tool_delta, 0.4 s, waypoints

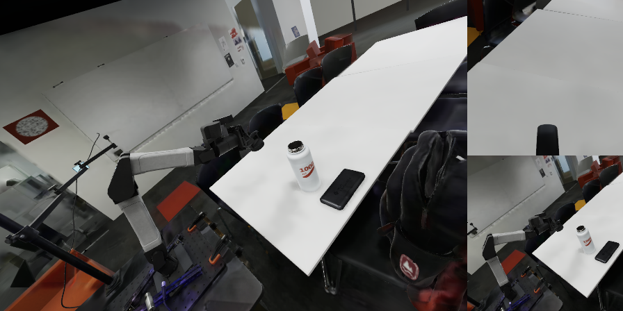R -91 333 679, 62 28 74, 78 -6 -63, 15. Camera 618, -24 45 86, 88 47 0

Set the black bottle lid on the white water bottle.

R541630498479519500485
